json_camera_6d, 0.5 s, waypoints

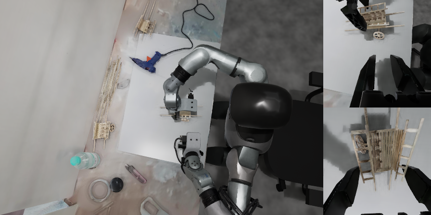R 67 9 943, 19 21 96, -8 98 -19, 70. L 111 124 870, 2 -51 86, 100 5 0, 25. Camera 978, 0 -23 -97
{"right": {"position": [0.067, 0.009, 0.943], "rotation": [0.978, 0.043, -0.205, -0.084, 0.977, -0.194], "gripper": 0.070}, "left": {"position": [0.111, 0.124, 0.870], "rotation": [0.041, -0.861, -0.506, 0.999, 0.047, 0.002], "gripper": 0.025}}

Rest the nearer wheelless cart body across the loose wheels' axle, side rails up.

{"right": {"position": [0.069, 0.010, 0.952], "rotation": [0.977, 0.040, -0.210, -0.080, 0.979, -0.187], "gripper": 0.063}, "left": {"position": [0.111, 0.124, 0.870], "rotation": [0.041, -0.861, -0.506, 0.999, 0.046, 0.001], "gripper": 0.026}}
